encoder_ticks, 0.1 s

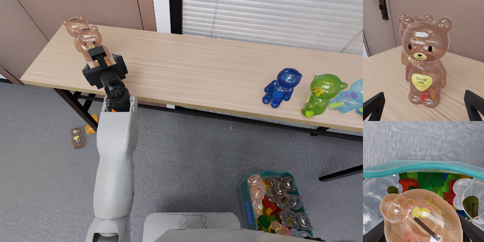R joints -5 -60 90 71 93 8 11, 38 -488 265, -6 -2 -100, -8 100 -2, 75. L joints 3 4 0 -107 7 25 -33, 652 342 858, 86 50 -9, 50 -87 0, 89. Torso joints -453. Base. Camera 159 58 1321, 48 0 -88, 0 -100 0
1991,1360,3077,2853,3104,2144,2174,75,2083,2097,2047,826,2132,2329,1678,89,-453,0,0,2048

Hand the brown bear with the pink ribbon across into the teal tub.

1991,1368,3077,2844,3104,2143,2167,64,2083,2097,2047,826,2132,2329,1678,90,-453,0,0,2048
